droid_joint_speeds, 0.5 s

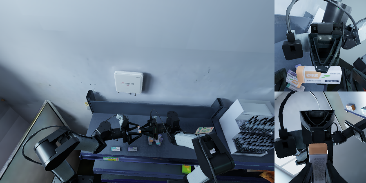R joints 20 93 34 45 -77 107, 242 -46 168, -14 99 -6, -51 -12 -85, 19. L joints -40 96 28 67 36 -30, 242 -28 167, 23 -97 -2, -83 -21 51, 89. Camera -110 -20 887, 67 1 -75, 4 -100 3

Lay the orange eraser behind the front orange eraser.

[0.00, 0.00, -0.01, 0.00, 0.00, 0.01, 0.93, 0.00, 0.00, 0.00, 0.01, 0.01, 0.00, 0.58]
